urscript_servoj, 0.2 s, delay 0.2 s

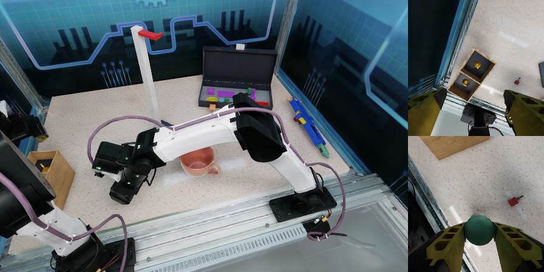R joints 76 128 104 -39 8 15, 162 211 74, 24 40 -88, 85 -53 0, 43. L joints 28 83 86 -78 2 5, 261 435 228, 23 10 -97, 37 -93 0, 93. Camera -225 73 694, 64 -17 -75, -26 -96 0
servoj([1.3182, 2.2400, 1.8172, -0.6757, 0.1409, 0.2670]) # right
rq_move(137) # right
servoj([0.4840, 1.4542, 1.4994, -1.3639, 0.0316, 0.0878]) # left
rq_move(0) # left

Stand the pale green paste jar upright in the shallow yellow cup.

servoj([1.2772, 2.0811, 1.8796, -0.9278, 0.1520, 0.3011]) # right
rq_move(255) # right
